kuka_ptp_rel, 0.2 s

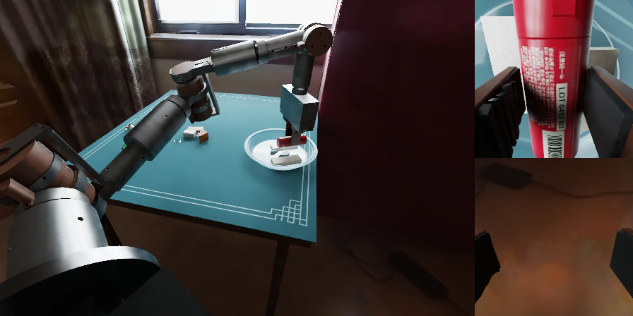R joints -102 78 112 -98 24 45 -11, 652 -465 -364, 73 -1 -69, 1 -100 3, 72. L joints -16 64 -2 -61 -100 103 -12, 701 315 71, 0 0 -100, -60 -80 0, 33. Torso joints 155. Base. Head 41 37. Camera 133 49 439, 61 53 -59, 65 -76 -1

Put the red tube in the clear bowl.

L: PTP_REL {A1 0.19, A2 -0.15, A3 0.01, A4 -0.17, A5 0.20, A6 -0.17, A7 0.00}
L: GRIP(22.1)
